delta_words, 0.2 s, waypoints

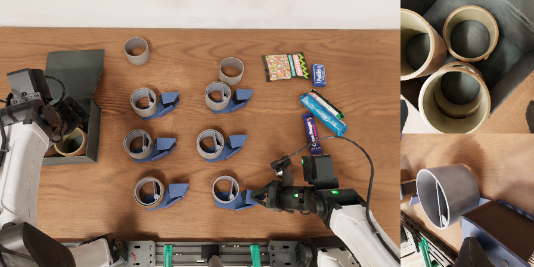R 155 713 71, -72 68 10, 67 73 -12, 0. L -355 625 239, -32 90 29, 69 0 73, 93. Camera 777, 1 94 33, 100 -1 0

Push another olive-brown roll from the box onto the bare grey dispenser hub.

R right 8 down 10 near 2 tipnear 1 cw 1 tipright 4 open 1 L left 6 down 12 near 13 cw 1 open 1
